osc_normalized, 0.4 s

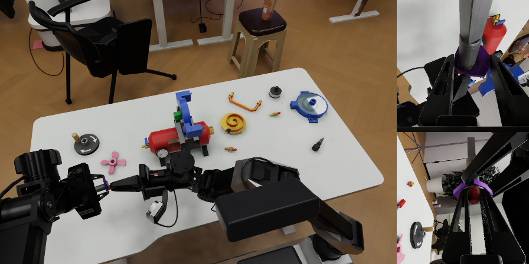R 257 240 184, 10 99 8, 8 -9 99, 12. L 263 269 196, 46 -33 -82, 88 8 46, 35. Camera -51 109 805, 55 -16 -82, -27 -96 0

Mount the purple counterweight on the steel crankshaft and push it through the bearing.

[-0.008, -0.001, 0.004, 0.000, 0.000, 0.001, 1.00, 0.000, -0.003, 0.000, 0.000, 0.000, 0.000, 0.02]
